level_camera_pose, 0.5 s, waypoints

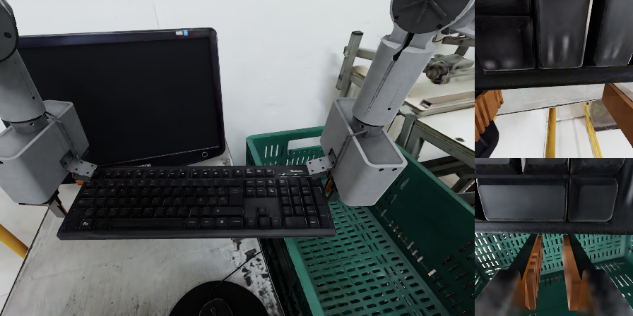R 167 314 261, 1 99 10, -1 -10 99, 12. L -299 317 258, -13 99 0, 2 0 -100, 64. Base. Camera 481, 0 66 75, 100 1 0
R542579315501599510499490599012 L425579314487599500502500400064 B500500500

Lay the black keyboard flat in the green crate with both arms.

L425579315487599500502500400062 B501497471
